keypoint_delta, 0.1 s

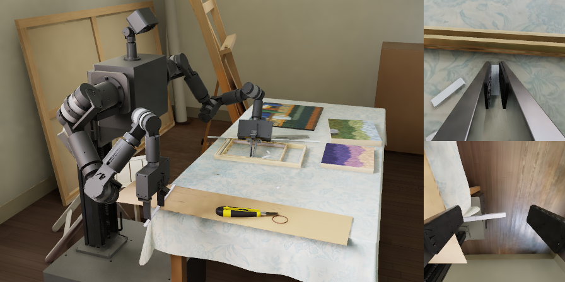R -192 758 1414, -2 100 1, -36 0 -93, 86. L 187 803 2026, -13 77 -62, -98 0 21, 9. Camera 823, 0 34 94, 100 0 0

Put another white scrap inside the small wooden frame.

R500500500 L500502500508500498492500502
